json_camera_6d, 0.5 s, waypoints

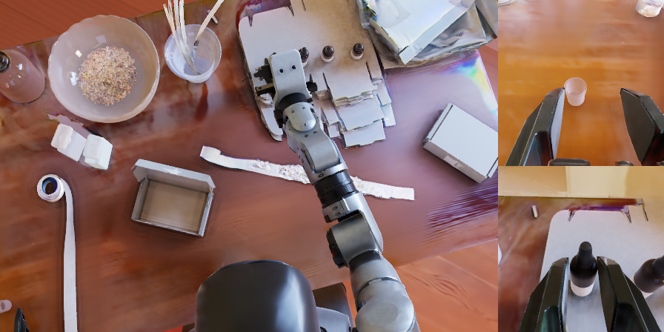R 45 -183 993, -25 -76 60, 96 -27 6, 20. L -407 255 945, -23 -74 63, 96 -26 4, 44. Camera 1029, 0 -16 -99
{"right": {"position": [0.045, -0.183, 0.993], "rotation": [-0.110, -0.588, -0.801, 0.962, -0.265, 0.062], "gripper": 0.020}, "left": {"position": [-0.407, 0.255, 0.945], "rotation": [-0.136, -0.614, -0.777, 0.964, -0.264, 0.040], "gripper": 0.044}}

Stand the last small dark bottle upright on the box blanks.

{"right": {"position": [0.047, -0.186, 0.997], "rotation": [-0.117, -0.574, -0.810, 0.963, -0.265, 0.048], "gripper": 0.006}, "left": {"position": [-0.416, 0.277, 0.953], "rotation": [-0.178, -0.627, -0.759, 0.947, -0.319, 0.041], "gripper": 0.045}}
